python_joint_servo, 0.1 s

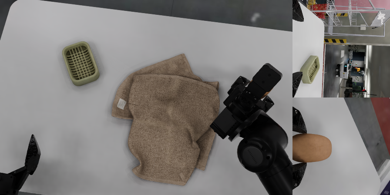R joints -34 -12 42 -83 -73 17 -83, 586 -154 69, 58 -41 -71, -57 -82 0, 58. L joints 29 0 37 -103 20 -11 -35, 365 462 114, 100 1 -4, 1 -100 2, 92. Camera 207 99 1009, 31 5 -95, 15 -99 0
right.servo_j([-0.601, -0.212, 0.737, -1.456, -1.270, 0.288, -1.452])
right.gripper.move(0.058)
left.servo_j([0.498, 0.004, 0.643, -1.790, 0.344, -0.191, -0.617])
left.gripper.move(0.092)

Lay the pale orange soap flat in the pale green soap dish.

right.servo_j([-0.616, -0.209, 0.728, -1.508, -1.290, 0.312, -1.502])
right.gripper.move(0.017)
